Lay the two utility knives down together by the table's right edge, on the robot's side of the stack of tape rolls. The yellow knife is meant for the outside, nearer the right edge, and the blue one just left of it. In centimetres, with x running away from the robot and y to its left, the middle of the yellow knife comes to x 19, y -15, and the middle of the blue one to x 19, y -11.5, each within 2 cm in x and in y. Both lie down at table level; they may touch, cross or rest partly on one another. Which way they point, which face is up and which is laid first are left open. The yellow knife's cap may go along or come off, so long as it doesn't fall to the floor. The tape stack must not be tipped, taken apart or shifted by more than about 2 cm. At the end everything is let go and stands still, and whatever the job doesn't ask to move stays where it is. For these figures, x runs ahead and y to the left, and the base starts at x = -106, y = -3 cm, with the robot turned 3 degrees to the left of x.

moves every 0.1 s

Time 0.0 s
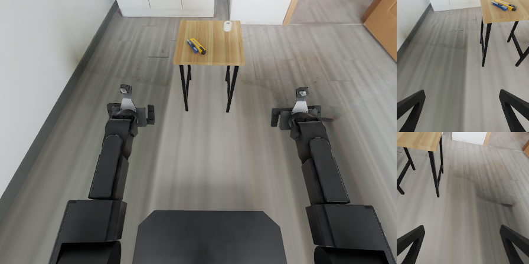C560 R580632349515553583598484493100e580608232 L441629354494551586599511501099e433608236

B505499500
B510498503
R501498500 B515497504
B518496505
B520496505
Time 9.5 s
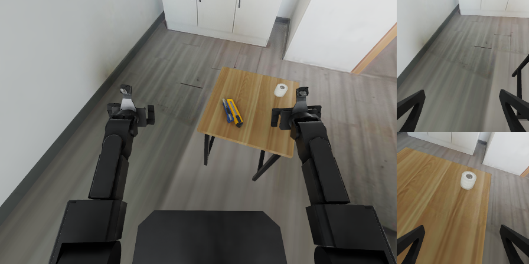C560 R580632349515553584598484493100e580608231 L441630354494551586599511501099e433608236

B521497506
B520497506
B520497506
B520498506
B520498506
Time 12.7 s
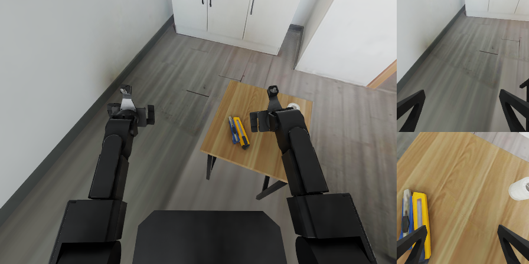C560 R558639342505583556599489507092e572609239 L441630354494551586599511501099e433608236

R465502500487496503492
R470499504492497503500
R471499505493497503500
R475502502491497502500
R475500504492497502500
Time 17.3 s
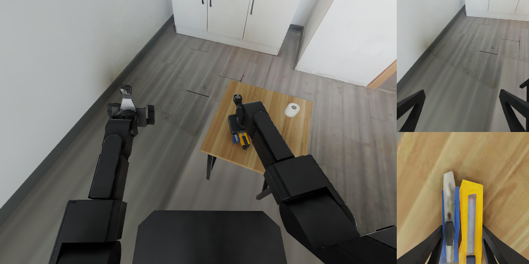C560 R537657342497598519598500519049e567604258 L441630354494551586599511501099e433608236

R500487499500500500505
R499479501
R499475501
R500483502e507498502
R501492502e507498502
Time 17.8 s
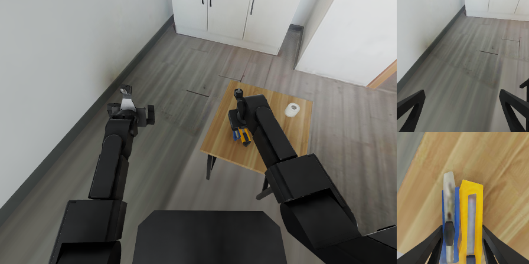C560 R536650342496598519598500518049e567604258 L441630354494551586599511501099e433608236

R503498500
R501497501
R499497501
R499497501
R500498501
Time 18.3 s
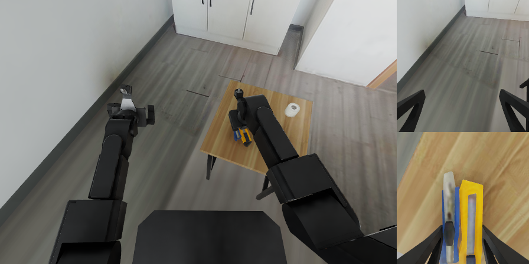C560 R537650341497598520598500518049e569604258 L441630354494551586599511501099e433608236

hold
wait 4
R514494502500506500500
R528489504500512500500
R525491505501509500500
R527492505501509500500
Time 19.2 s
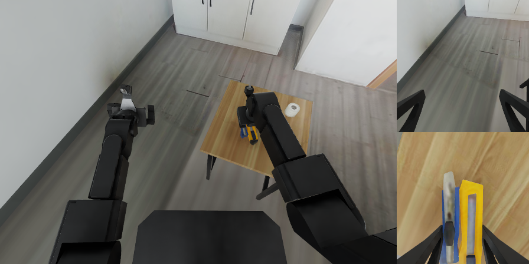C560 R545647342499598520600499507049e571604258 L441630354494551586599511501099e433608236

R530491504500512501500
R534490505500513500500
R537491506500514500500
R536491508501514500500
R535491508501513500500e513495505
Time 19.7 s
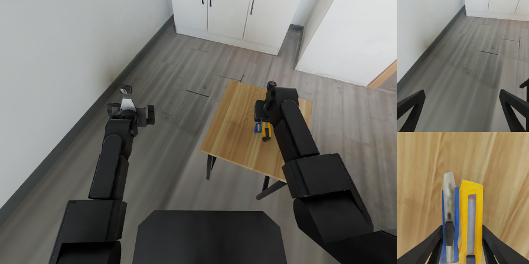C560 R560643344503598520599500484049e575603258 L441630354494551586599511501099e433608236

R537494507500513499500e515494505
R539497506500514499500
R535499505500513500500
R536502504499513500500
R539503505499515500500
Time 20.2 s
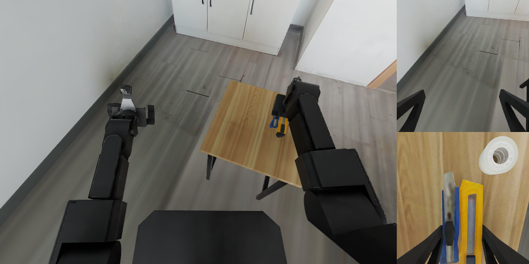C560 R577642347508598520593500462049e580601259 L441630354494551586599511501099e433608236

R537502505499514500500
R533504503499512500500
R528505502499510500500
R524506501498508500500
R520504502499507500500
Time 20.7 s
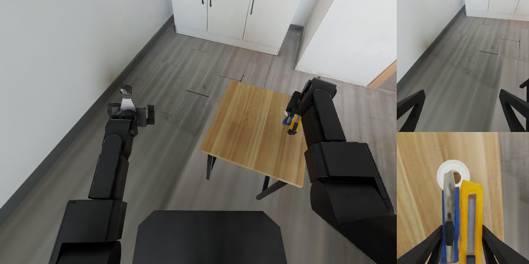C560 R591643348512598518585499447049e583599262 L441630354494551586599511501099e433608236

R512503501499505501500
R509503500e509495503
R510504500e511494503
R515502501
R510502501
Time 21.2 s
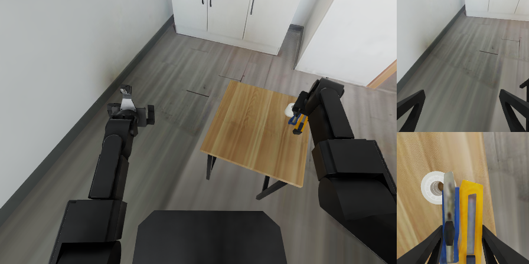C560 R597643349512598517583500444049e587597263 L441630354494551586599511501099e433608236

R506503501
R508503501
R510503501
R507502501
R503501499
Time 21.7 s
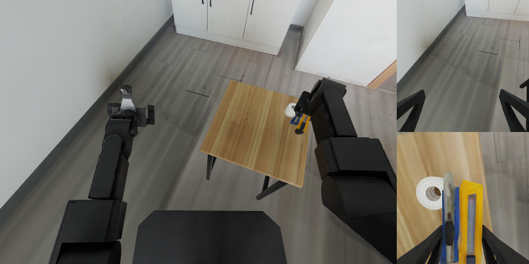C560 R599644349512598517583499445049e588596263 L441630354494551586599511501099e433608236

hold
hold
R502501500
R501501500
R501501500
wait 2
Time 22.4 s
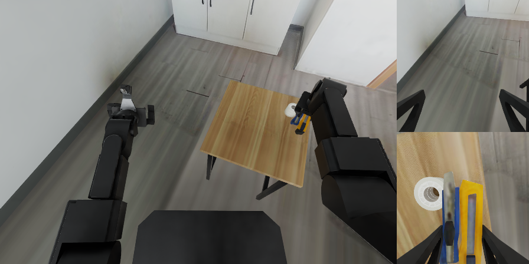C560 R599645349512598517583499444049e588596264 L441630354494551586599511501099e433608236

hold
hold
R501503498
R503507495500502500500
R503514493
R502521492499502500500
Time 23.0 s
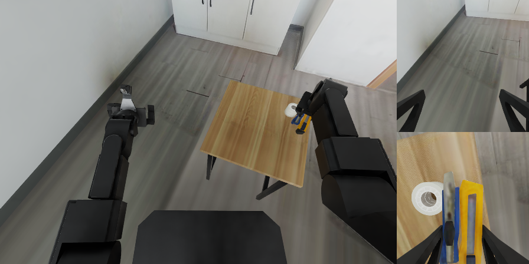C560 R601646350513597519582500443049e588596264 L441630354494551586599511501099e433608236

R500523491
R498524491497501501500
R495522492
R494521492
R494516494
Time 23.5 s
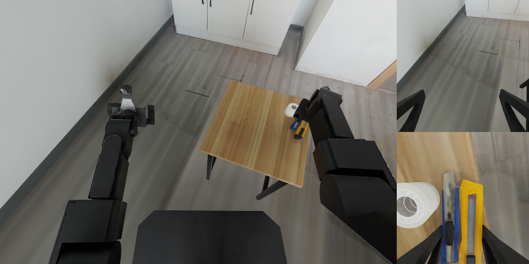C560 R602654348514598517581499441049e587597263 L441630354494551586599511501099e433608236

R495513495
R495509496499500501514
R494506497499500501514
R494503498500499501510
R494503498
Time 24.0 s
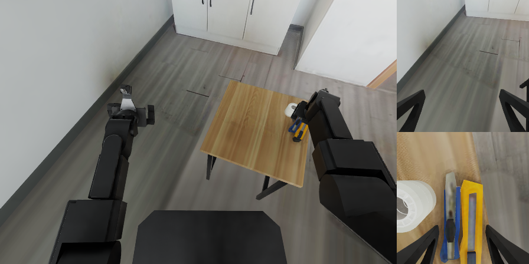C560 R602656347513598517581499441062e587597263 L441630354494551586599511501099e433608236

R495503497
R495504497
R496494497
R497484497
R500470499503500497500
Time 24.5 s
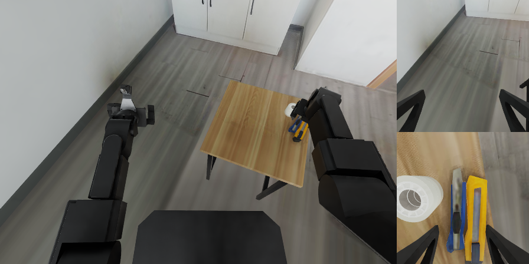C560 R600651347511598516581500441062e587597263 L441630354494551586599511501099e433608236

R502464497504500495500
R498464494508499493500
R499465492512499491500
R499480491507498494500e508505481
R499493495502498497500e508500491
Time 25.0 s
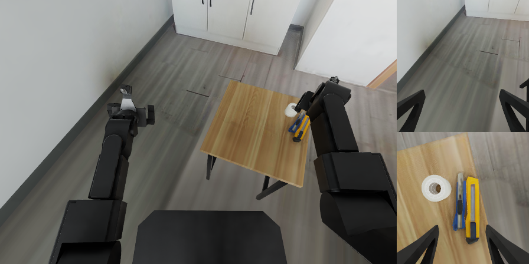C560 R598638346519594527581501441062e587600256 L441630354494551586599511501099e433608236

R503498498
R504499497
R503500497
R503499498
R503500497
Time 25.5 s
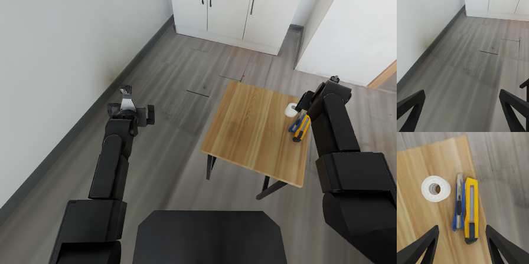C560 R599637346520594527581500441062e588600256 L441630354494551586599511501099e433608236

R502501498
R501501498
hold
hold
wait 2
R500509502497500502520
